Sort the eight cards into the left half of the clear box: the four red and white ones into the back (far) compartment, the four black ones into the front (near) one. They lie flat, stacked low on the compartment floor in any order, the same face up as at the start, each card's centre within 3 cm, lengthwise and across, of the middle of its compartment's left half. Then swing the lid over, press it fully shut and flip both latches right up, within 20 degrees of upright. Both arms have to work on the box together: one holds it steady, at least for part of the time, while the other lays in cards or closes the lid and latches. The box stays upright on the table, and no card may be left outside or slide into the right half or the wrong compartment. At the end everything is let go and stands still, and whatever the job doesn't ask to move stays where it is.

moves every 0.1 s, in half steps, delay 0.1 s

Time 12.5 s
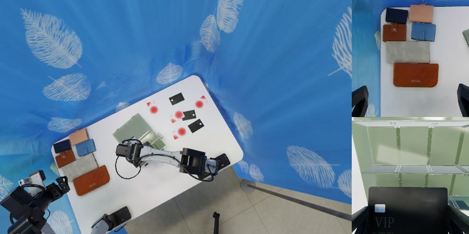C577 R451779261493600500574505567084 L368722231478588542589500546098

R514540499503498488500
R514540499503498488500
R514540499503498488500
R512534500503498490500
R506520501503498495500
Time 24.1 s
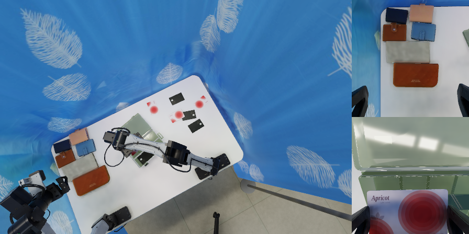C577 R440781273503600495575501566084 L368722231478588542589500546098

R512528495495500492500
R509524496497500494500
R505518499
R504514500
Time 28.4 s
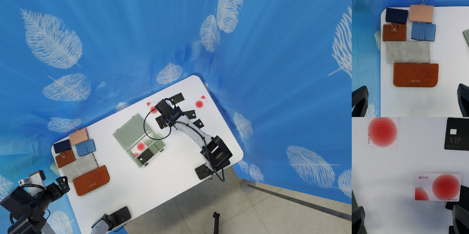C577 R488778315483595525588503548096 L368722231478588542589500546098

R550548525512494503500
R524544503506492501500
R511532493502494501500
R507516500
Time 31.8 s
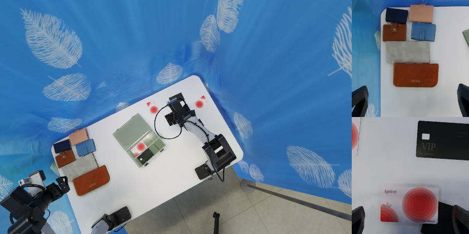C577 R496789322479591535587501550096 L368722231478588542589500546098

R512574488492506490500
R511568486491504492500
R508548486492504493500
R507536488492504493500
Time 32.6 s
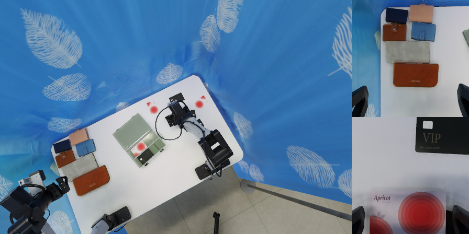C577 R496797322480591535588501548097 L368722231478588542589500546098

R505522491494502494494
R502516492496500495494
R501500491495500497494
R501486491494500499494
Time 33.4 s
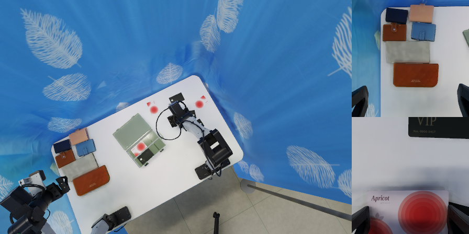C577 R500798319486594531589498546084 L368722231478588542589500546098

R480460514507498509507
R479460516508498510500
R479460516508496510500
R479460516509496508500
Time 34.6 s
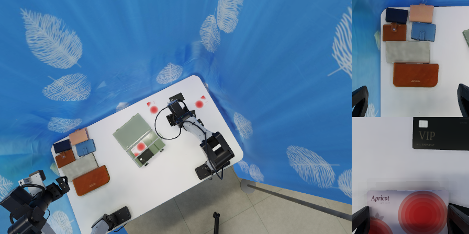C577 R498793320483593533589499546084 L368722231478588542589500546098

R473416482497496498500
R448386470495494497500
R405402441489490496500
R377434418483490493500
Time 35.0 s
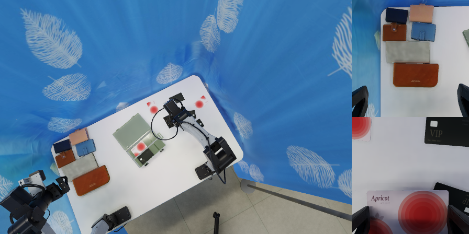C577 R493780314485595526586499551084 L368722231478588542589500546098

R364474396478490487500
R364506392472494481500
R367518391471496478500
R362516391473496479500
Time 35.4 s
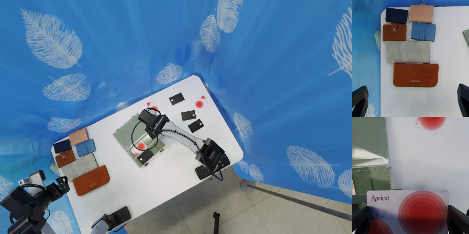C577 R470771296490599512578500562084 L368722231478588542589500546098

R362516391474496480500
R365520390474496480500
R400554418480498483500
R433588444486502489500
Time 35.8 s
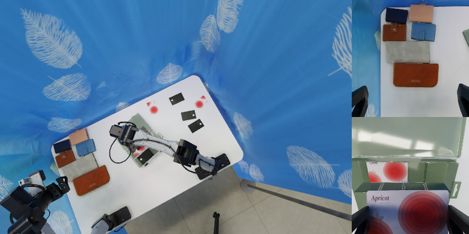C577 R446770277500600499572500569084 L368722231478588542589500546098

R479590473491506488500
R498578492494506490500
R508560495496504491500
R516556496495504488500
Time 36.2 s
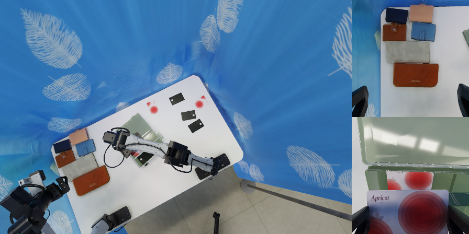C577 R440779272502600495572502569084 L368722231478588542589500546098

R516546496497504489500
R515540497497504489500
R513534498497504489500
R513532498498502492500
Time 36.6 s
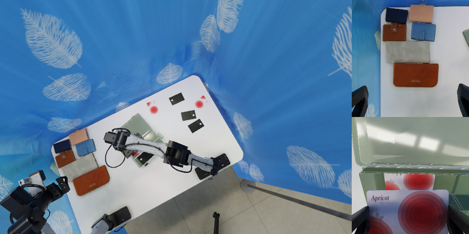C577 R440781272502600494573502569084 L368722231478588542589500546098

R513532498498502492500
R513532498499502490500
R510524499498502492500
R507522500500502493500
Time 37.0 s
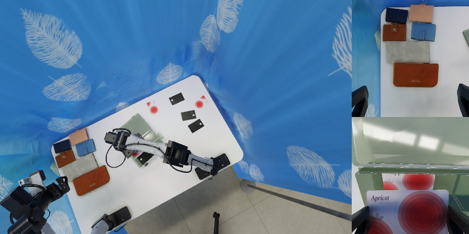C577 R441782272503600494573502568084 L368722231478588542589500546098

R507518500499502495500
R504512500
R502504501
hold
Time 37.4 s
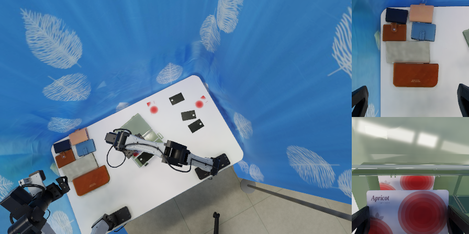C577 R442785272506600493574500568084 L368722231478588542589500546098

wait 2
R498508503
R496518507
R493530508
R495536509
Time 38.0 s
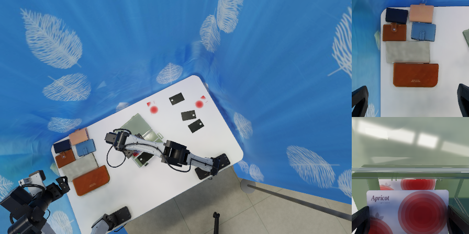C577 R441786272506600493574500568084 L368722231478588542589500546098

R496538507
R496536507
R497528505
R500522504
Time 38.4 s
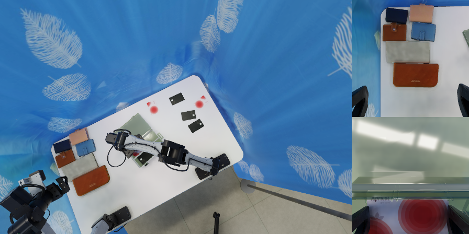C577 R440792272506600493574500568084 L368722231478588542589500546098

R500512504
R501506503
R501502503
R500502504
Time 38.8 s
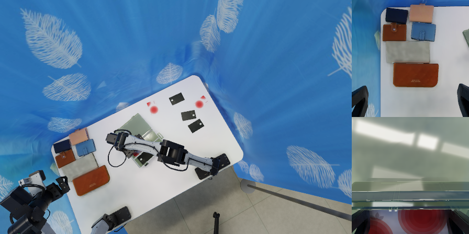C577 R440794272506600493574500568084 L368722231478588542589500546098

R500502504
R500502504
R500502504
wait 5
R502500501500500500514
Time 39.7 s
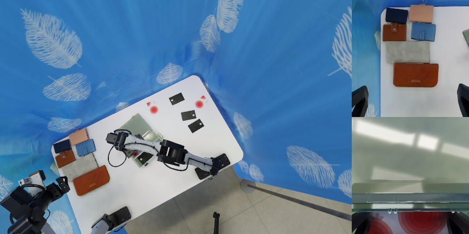C577 R440794272506600493574500568084 L368722231478588542589500546098

R500498500500500500507
hold
R500496500
R500476500
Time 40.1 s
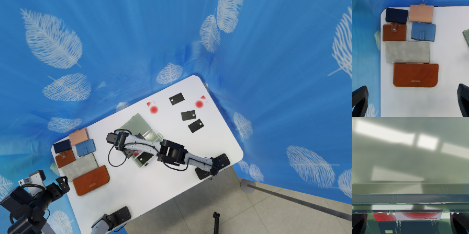C577 R440795273506600493574500568092 L368722231478588542589500546098

R500456500
R503414506502502504500
R502378517506504510500
R542384548513514517506
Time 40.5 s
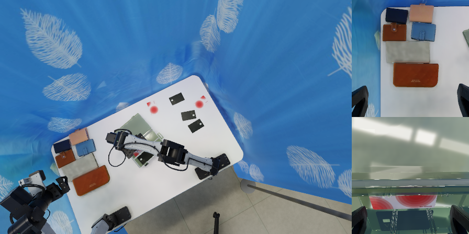C577 R442790272511599492574498568092 L368722231478588542589500546098

R577394574520522526506
R622414595526528527500
R640438606530530524500
R651460603529530517500
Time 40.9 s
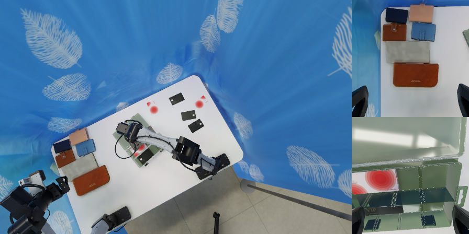C577 R456779284500600498582502557097 L368722231478588542589500546098

R653470599530528513500
R650472600531528511500
R648470599533526510500
R648470599534526509500
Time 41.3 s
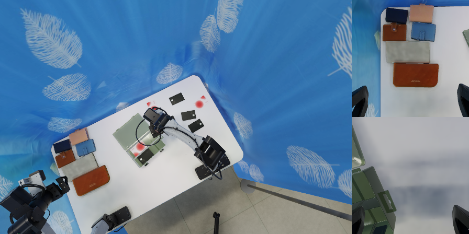C577 R482778301492599512592502540097 L368722231478588542589500546098

R649472597535524507500
R638482588532522505500
R626492577528518503500
R586524544519508500500
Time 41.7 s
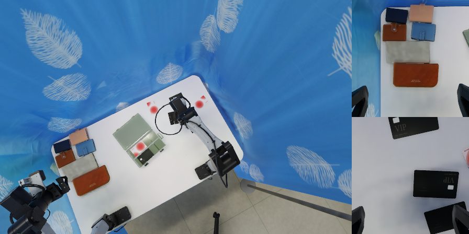C577 R506777318491595529597503523097 L368722231478588542589500546098

R550550518513502498500
R520546498506496497500
R509534493
R505520499
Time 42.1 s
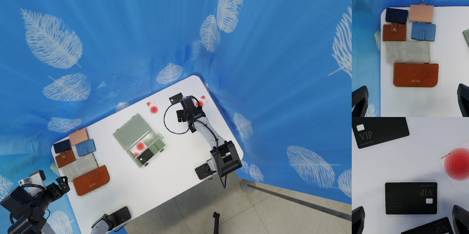C577 R514785322491593535598502520097 L368722231478588542589500546098

R505514499
R504504500
hold
R501496503
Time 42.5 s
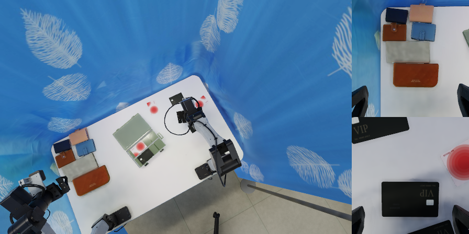C577 R515788321491593535598501521097 L368722231478588542589500546098

R501496503
R501496503
R502496501
R502496501
R502496501
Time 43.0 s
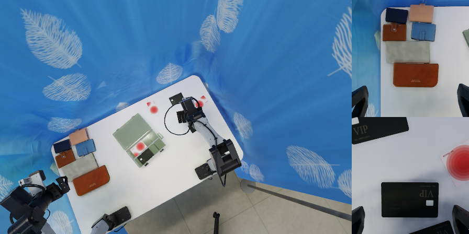C577 R515788321492593535598501521097 L368722231478588542589500546098

R502496501
R499496502
R499496502
R499496502
R499496502
R499496502
R499496502
R499496502
R499496502
R500496500
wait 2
